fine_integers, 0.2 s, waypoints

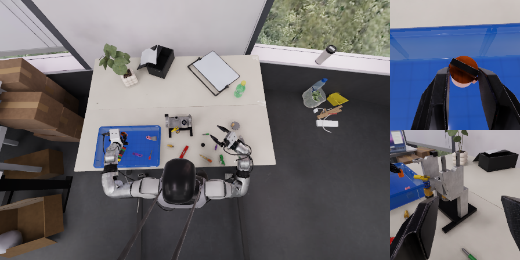R 283 -154 196, 60 80 -7, 80 -60 -1, 59. L 285 379 67, 71 4 -70, 4 -100 -1, 26. Camera 19 -43 1053, 30 0 -95, 3 -100 1
28296,-15399,19554,-17325,-8520,-16128,5947,28483,37894,6680,-28685,-561,-12055,2554

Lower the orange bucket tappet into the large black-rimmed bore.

28294,-15397,19562,-17327,-8503,-16116,6018,28577,35874,10280,-29501,-555,-13216,1242
